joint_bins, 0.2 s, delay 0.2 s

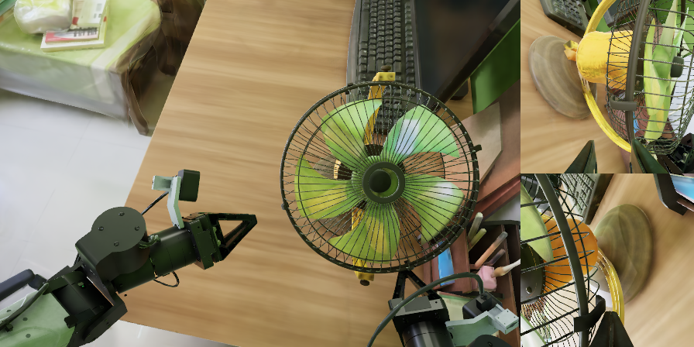R joints -21 19 8 -17 -27 53, 234 -241 122, 90 12 -41, -32 -46 -83, 0. L joints -30 64 14 37 21 -55, 259 11 161, 61 -76 -22, -28 -46 84, 23. Camera 77 -49 674, 46 9 -88, 19 -98 0

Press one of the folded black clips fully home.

100 119 140 92 101 104 39 128 128 128 128 128 128 61
